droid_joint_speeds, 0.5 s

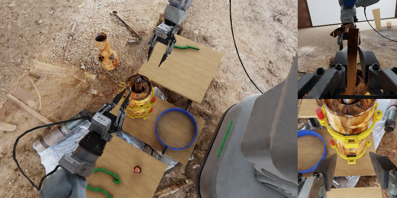R joints -16 29 -34 99 27 -14 -55, 423 -110 350, 5 68 -73, 100 0 8, 50. L joints -4 -30 77 -81 -81 -44 63, 409 91 461, 0 -100 3, -100 0 -8, 16. Camera 255 238 917, 18 -32 -93, -87 -49 0

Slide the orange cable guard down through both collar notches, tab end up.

[0.00, 0.00, 0.00, 0.00, 0.00, 0.00, 0.00, 0.50, 0.36, -0.10, -0.36, 0.19, 0.11, 0.01, 0.08, 1.00]
